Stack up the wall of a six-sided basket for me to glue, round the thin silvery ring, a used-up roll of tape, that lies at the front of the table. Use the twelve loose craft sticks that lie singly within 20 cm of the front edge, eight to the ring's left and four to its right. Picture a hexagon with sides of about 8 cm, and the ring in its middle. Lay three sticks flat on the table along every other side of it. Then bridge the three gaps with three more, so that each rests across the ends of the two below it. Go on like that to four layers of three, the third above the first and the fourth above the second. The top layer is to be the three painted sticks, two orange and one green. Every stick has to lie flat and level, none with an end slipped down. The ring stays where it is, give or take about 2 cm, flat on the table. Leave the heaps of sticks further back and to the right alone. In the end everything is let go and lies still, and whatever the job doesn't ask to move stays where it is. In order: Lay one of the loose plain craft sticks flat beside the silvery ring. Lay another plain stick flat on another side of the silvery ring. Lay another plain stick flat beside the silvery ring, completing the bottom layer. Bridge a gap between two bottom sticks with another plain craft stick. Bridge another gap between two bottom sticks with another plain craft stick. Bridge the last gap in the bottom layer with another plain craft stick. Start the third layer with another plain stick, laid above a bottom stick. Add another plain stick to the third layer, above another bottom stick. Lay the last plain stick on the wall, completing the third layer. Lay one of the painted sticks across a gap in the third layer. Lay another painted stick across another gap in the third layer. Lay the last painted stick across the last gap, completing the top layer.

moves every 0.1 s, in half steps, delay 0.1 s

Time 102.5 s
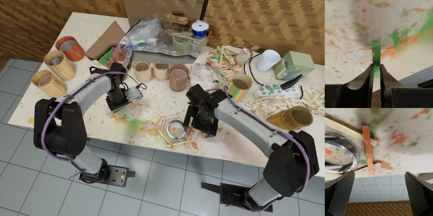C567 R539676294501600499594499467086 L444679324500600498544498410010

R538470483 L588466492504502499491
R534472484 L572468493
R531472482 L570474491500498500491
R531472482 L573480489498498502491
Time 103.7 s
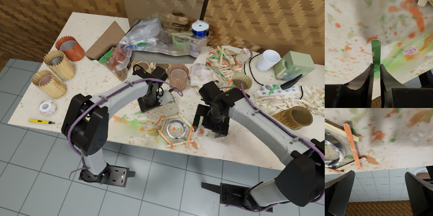C567 R548670293500600500594500467086 L480677322501600501531500405010

R537472479 L585482485498502502491
R531474480 L568482482
R531474478 L565486480497500505491
R533476478 L568488482497500505491
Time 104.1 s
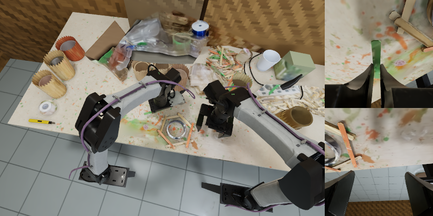C567 R551669293500600500594500467086 L492677321501600501526500404010

R537474477 L584490483497504505491
R531476480 L564488480
R529476481 L561490479497502505491
R529478479 L555492480497500505491
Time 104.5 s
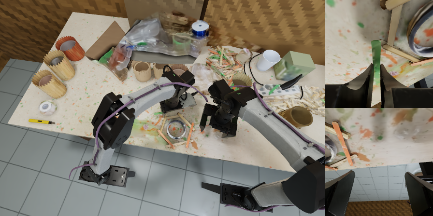C567 R554667292500600500594500467086 L504678321501600500521500402010

R531476478 L560496483499500504491
R529476479 L557496477499502504491
R525478479 L543492478
R525480479 L523498484
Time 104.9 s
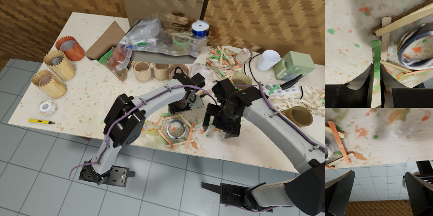C567 R557665292500600500594500467086 L514680320501600501518500402010

R525480479 L508504486499496504491
R525480479 L500508488497496505491
R523482480 L500512488499496504491
R521482480 L500518488499496504491
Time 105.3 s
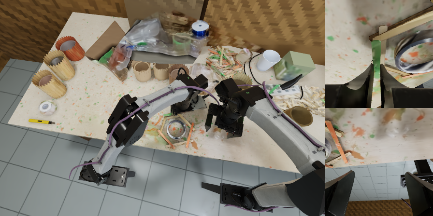C567 R559664291500600500594500467086 L514681320501600500518500402010

R521482480 L502522487
R521482480 L504522491
R519482482 L507518493
R517484483 L507512493
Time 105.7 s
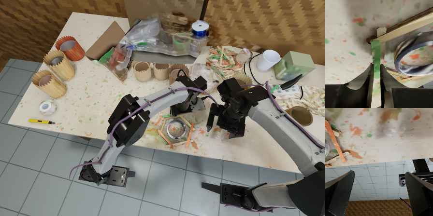C567 R560664291500600499594500467086 L514684319500600499518499402010

R515486481 L507508493
R513486481 L507506493
R511486482 L504504491
R511486484 L504504491
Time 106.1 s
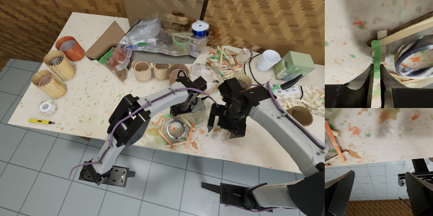C567 R561663291500600499594500467086 L514684319500600500519500402010

R510488486 L503502493
R506494491 L501502496
R503500495
hold
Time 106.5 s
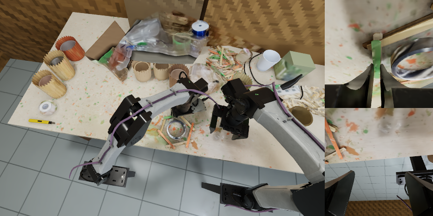C567 R562662289500600500595500468086 L515685318500600499520499402010

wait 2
L498504500
L498508500
L500506500500500500514
L502502502500500500509
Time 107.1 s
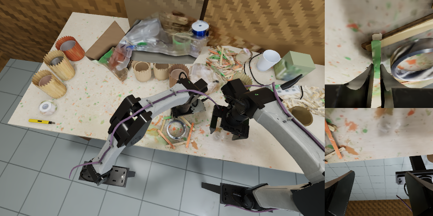C567 R562662289500600500595500468086 L514686318499600499520499402011

L503500504500500500507
L503498504
L503494504
L503492504
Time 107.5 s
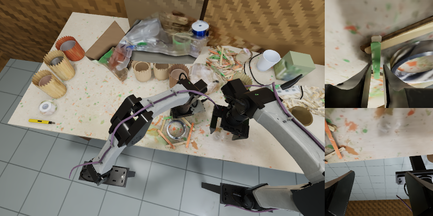C567 R562662289500600500595500468086 L514687318499600498520499402019

L503492504
L503460504
L503428504
L480422502
L450434493
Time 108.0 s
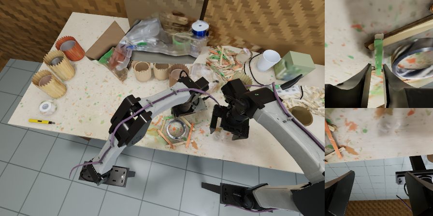C567 R562662289500600500595500468086 L517681319502600501520500402019

L414448485497500505540
L396446488498500502540
L402444497502502498529
L411446504505504495530
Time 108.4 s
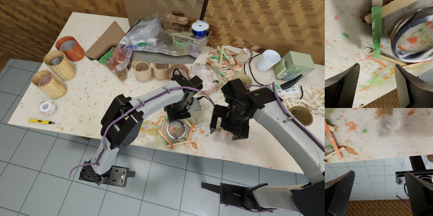C567 R562662289500600500595500468086 L503678316497600497522497403060

L415452503505506493527
L421456504505508493514
L418456507507508493500
L418454507507508493500
